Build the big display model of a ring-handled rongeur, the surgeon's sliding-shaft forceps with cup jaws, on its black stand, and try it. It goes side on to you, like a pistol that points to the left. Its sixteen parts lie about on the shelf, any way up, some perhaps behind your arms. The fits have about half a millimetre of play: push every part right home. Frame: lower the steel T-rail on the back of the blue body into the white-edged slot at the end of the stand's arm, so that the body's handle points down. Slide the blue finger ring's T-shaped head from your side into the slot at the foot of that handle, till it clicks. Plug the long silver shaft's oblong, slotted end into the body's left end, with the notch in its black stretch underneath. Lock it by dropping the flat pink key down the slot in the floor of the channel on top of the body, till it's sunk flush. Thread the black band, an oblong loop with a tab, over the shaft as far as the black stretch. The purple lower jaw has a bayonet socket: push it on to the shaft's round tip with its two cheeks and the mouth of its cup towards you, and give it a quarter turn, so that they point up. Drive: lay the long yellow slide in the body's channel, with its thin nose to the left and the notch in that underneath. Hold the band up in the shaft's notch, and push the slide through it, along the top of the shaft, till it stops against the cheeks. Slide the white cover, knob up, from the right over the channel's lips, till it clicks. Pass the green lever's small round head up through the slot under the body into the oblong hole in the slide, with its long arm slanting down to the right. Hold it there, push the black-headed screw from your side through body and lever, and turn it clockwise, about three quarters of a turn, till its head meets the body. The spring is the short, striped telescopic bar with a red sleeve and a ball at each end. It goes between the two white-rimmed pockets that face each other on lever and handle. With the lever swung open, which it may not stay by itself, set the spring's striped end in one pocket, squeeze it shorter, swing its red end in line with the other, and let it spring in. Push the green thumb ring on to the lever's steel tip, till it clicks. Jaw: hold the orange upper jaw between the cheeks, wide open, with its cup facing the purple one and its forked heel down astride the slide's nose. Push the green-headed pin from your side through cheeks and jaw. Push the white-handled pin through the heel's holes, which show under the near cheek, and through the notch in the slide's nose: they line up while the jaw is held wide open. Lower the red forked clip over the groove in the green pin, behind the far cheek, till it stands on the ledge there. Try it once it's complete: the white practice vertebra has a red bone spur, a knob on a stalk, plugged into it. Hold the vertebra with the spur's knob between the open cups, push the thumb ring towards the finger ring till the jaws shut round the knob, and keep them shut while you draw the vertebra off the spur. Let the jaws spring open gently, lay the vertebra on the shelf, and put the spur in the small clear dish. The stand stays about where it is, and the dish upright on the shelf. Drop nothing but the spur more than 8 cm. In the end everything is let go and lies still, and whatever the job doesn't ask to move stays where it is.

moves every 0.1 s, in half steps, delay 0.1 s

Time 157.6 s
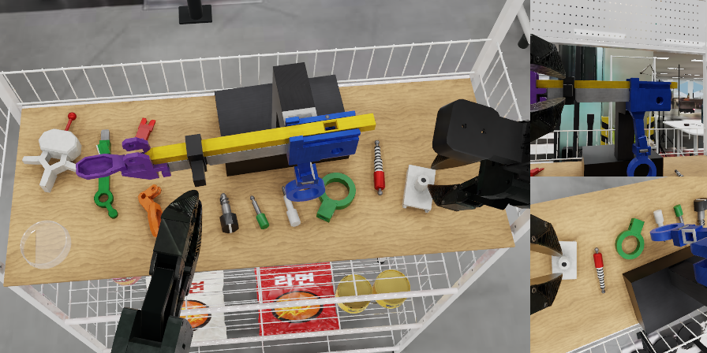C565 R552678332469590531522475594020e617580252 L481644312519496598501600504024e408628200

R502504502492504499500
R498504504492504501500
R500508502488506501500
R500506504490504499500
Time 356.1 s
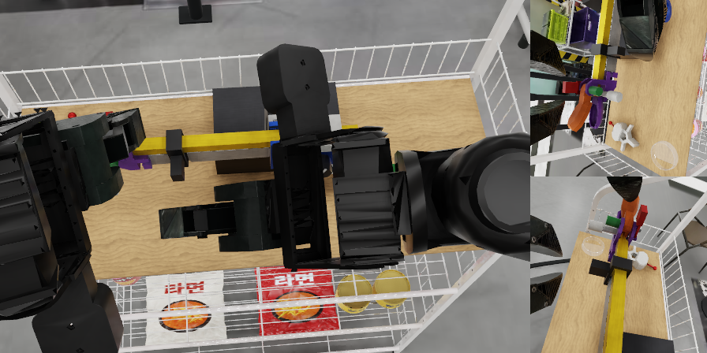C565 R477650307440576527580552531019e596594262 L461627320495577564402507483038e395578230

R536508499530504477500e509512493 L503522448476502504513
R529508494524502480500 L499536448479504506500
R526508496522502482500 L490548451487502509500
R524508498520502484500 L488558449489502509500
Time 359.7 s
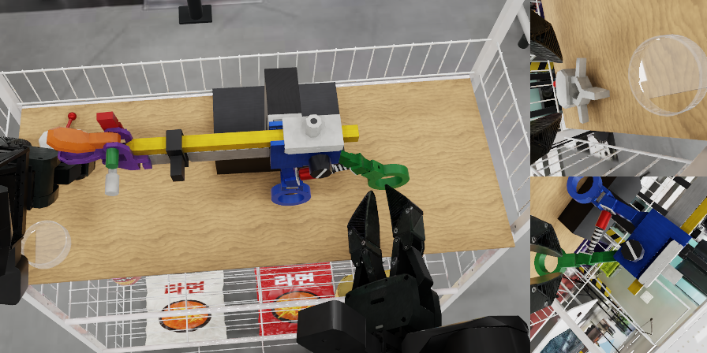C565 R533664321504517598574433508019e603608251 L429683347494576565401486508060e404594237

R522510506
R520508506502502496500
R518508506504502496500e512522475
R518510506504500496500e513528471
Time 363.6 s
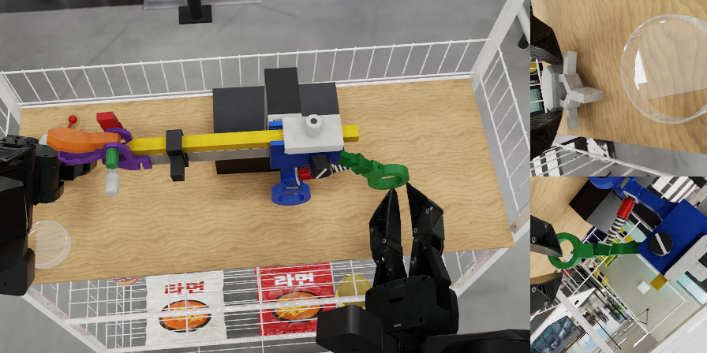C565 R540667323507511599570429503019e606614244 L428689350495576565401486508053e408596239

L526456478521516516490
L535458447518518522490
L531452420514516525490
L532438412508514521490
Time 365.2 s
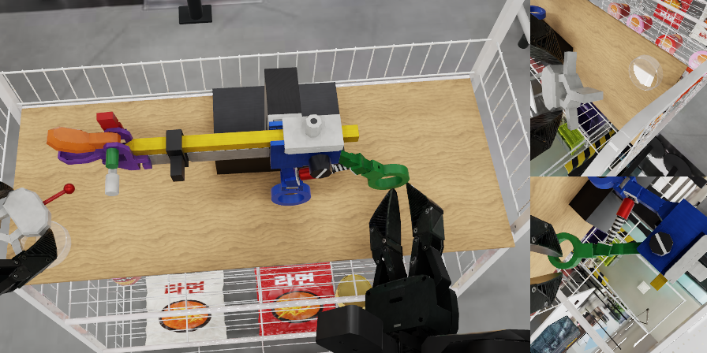C565 R540667323507511599570429503019e606614244 L438654312530567568436461566053e382577200

L496466498498538498490
L496460502504534498490
L495454508508530499490
L494452518512516501490
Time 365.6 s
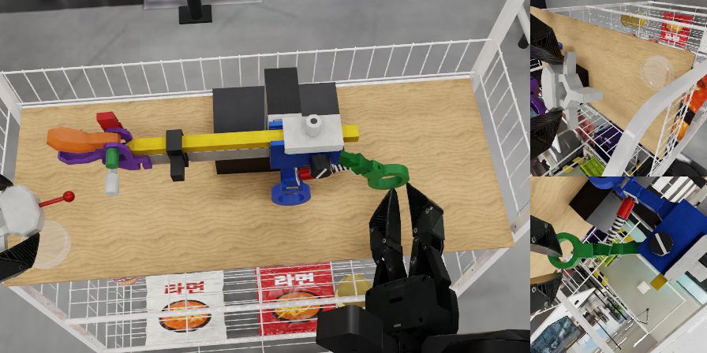C565 R540667323507511599570429503019e606614244 L438648310548567557456462581053e381576197

L494450528518502502490
L498466518514498501490
L503484506
L504490504
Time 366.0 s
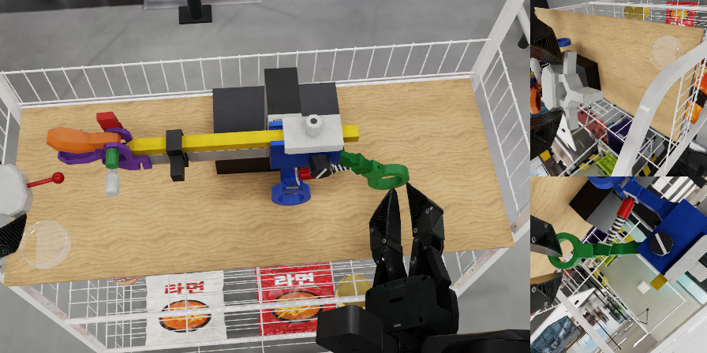C565 R540667323507511599570429503019e606614244 L437642313549563560459456580053e381575196

L502492504
L502492504
L501490506
L502492504
L500496502
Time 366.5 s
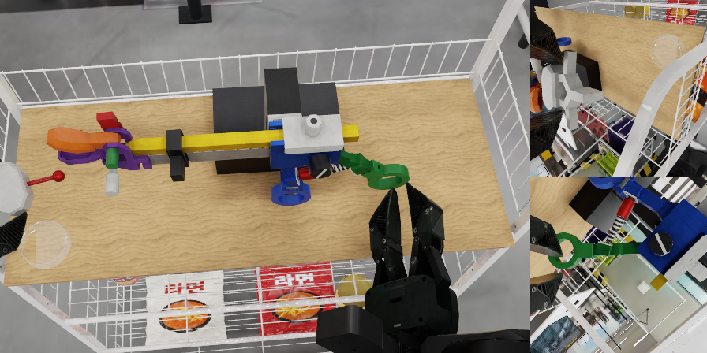C565 R540667323507511599570429503019e606614244 L438641314549562561459455579053e381575196

hold
hold
R503502512502502502500 L501500512
R508504525502504504500 L502500522
R504502520 L500498518
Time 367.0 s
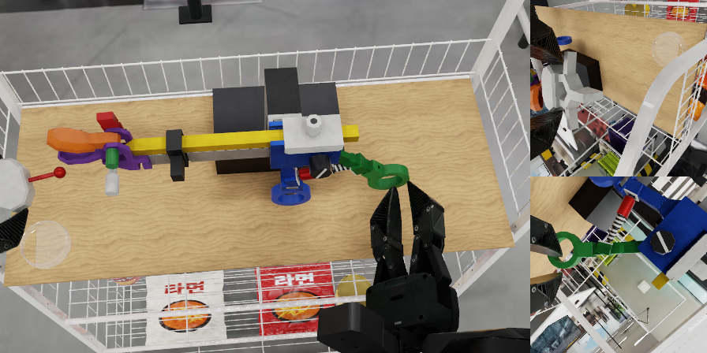C565 R540667325507511599571429503019e606615244 L438641315549562561459455579053e381575197

R500502518e495520486 L499498516
R498504520e496522482 L500500518
R505504514 L501500516
R501500508500502500481 L499502514500498500490
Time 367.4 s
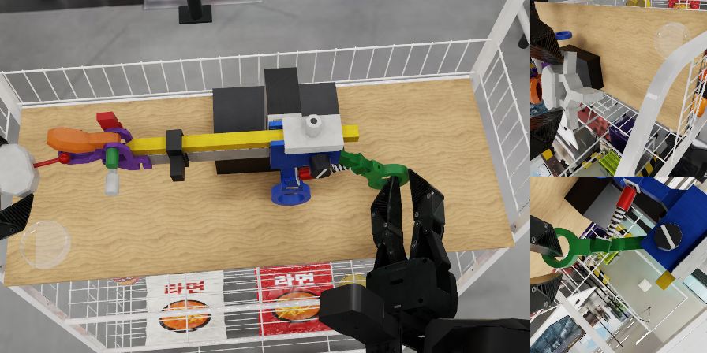C565 R541668329508511599571430502019e606617242 L439641319550562561459455579053e382576201

R498500502500502500482 L499504514
R498500500500500500488e497516486 L501506516
R498502500500500500493e500518482 L499504510
R498502498500500500493 L500508504
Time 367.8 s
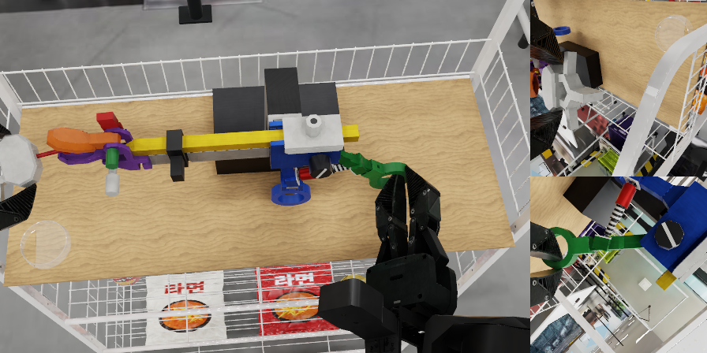C565 R541667329508510599571430501008e605618241 L439641321549562561459455579053e382576203

R498502500500500500493 L500512500
L500512500
L498508498
L498504500
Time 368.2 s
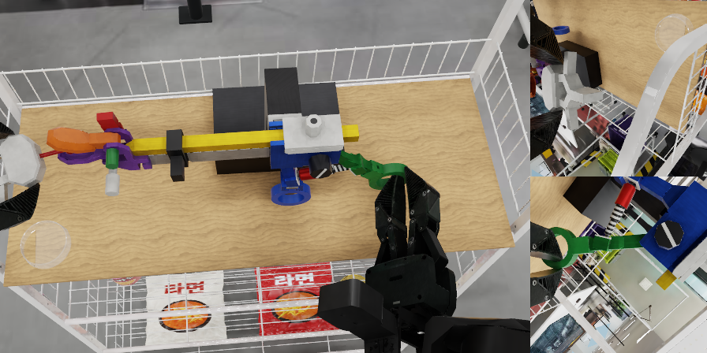C565 R541668329509510599571430501008e605619240 L439642322549562561458455579053e382576204

L498504498
L498504498
L498504498
L498504500
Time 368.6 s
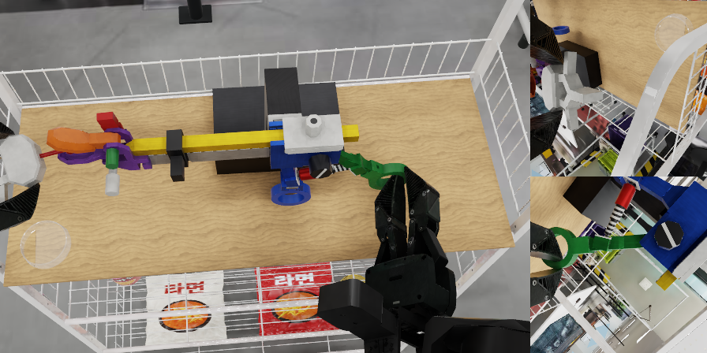C565 R541668329509510599571430501008e605619240 L439642322549562561458455579053e382576204

hold
hold
hold
hold
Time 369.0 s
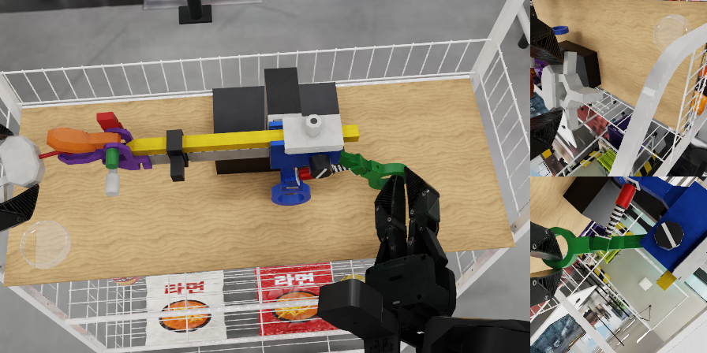C565 R541668329509510599571430501008e605620240 L439643322549562561458455579053e382577204

R496504500500500504493 L500502498
R494508499499500508493 L500504498
R492510499499500512493
R492510499499500512493e496520480
R492510499499500512493e496522478
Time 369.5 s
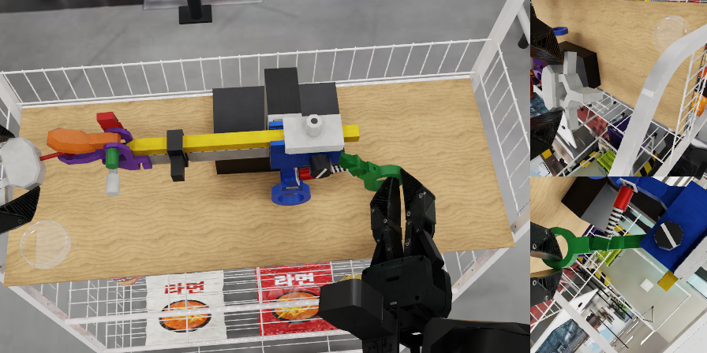C565 R540669329508511599575434502008e605621239 L439643321549562561458455579053e382577204

R490512497499502512493
R490510499499500512493
R490510499499500512493
R492510499501500512493
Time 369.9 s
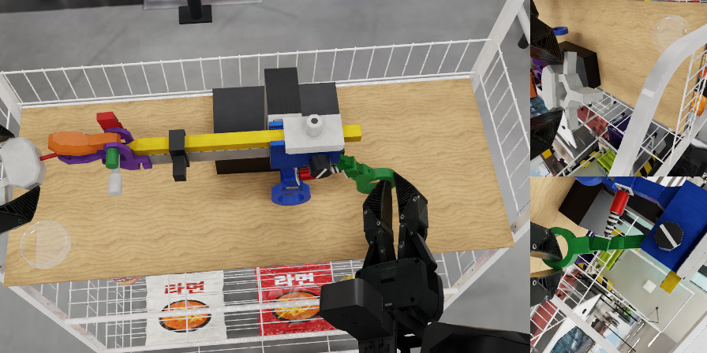C565 R538671329507513599580441502008e604624236 L439643321549562561458455579053e382577204

R490510499501500512493e494518481
R490508499499500510493e494518479
R490508499499500512493
R490508499499500512493
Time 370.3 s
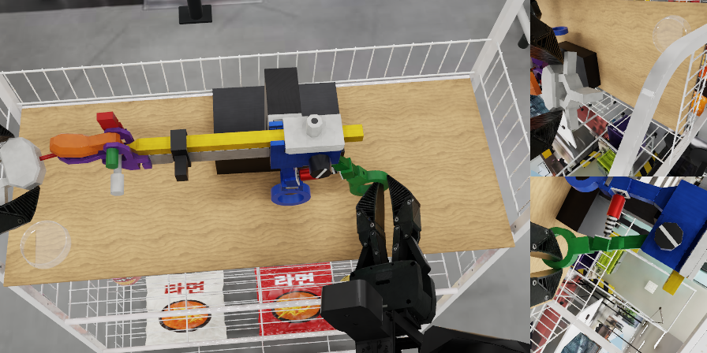C565 R536673329506513599585447502008e602627233 L439643321549562561458455579053e382577204

R490508499499500512493
R488508499499500512493
R488508499499500512493
R488508499499500512493
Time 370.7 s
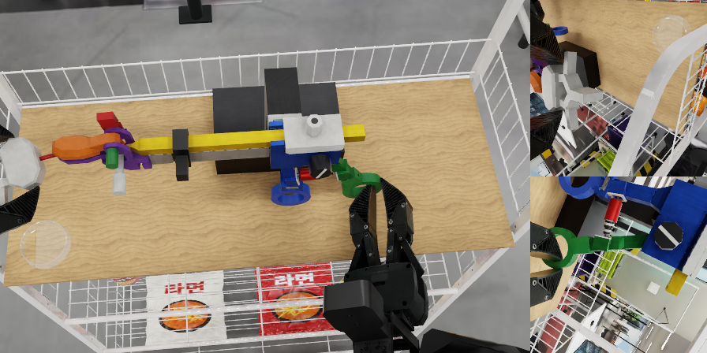C565 R534675329505514599589454502008e601628232 L439643321549562561458455579053e382577204

R488508499499500512493
R488508499499500512493e489514485
R488508499499500512493e489516483
R492504499499500508493
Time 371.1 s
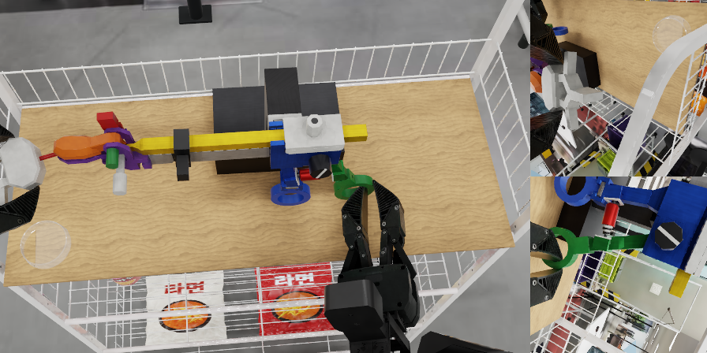C565 R532676329504515599592460503008e600630230 L439643321549562561458455579053e382577204

hold
hold
hold
R498500500 L496500498
R496502498502500504493 L490500497
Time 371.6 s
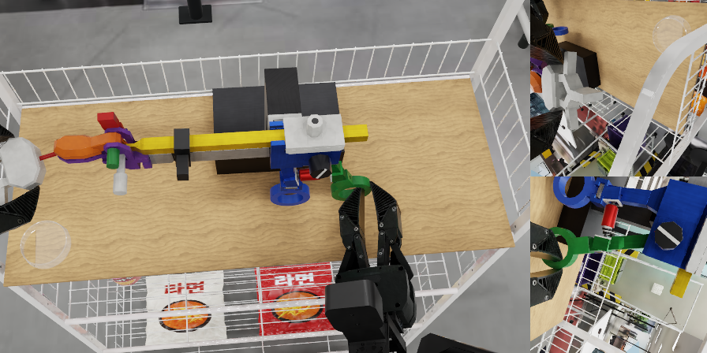C565 R531677329503515599593463503008e599631229 L439643321549562561458455579053e382577203

L486500495
L484502495
L484504495
L484504497
